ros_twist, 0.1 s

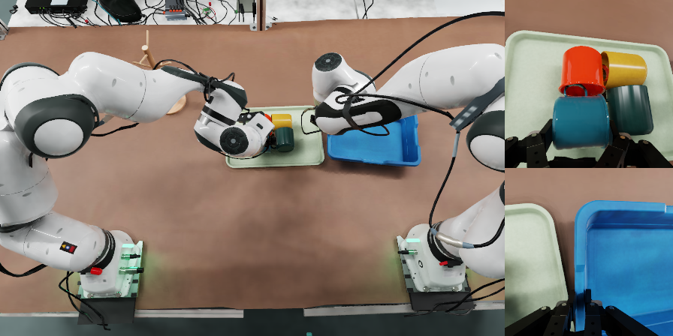R 413 -235 68, -3 -21 -98, -12 -97 22, 15. L 364 17 71, 43 -22 -88, -4 -97 22, 70. Camera -116 36 1043, 37 1 -93, -2 -100 -2

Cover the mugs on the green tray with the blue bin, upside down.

right_twist: {linear: {x: 0.000, y: 0.000, z: 0.000}, angular: {x: 0.00, y: 0.00, z: 0.00}}
right_gripper: {position: 0.000}
left_twist: {linear: {x: 0.013, y: -0.019, z: 0.000}, angular: {x: 0.00, y: 0.00, z: 0.00}}
left_gripper: {position: 0.030}
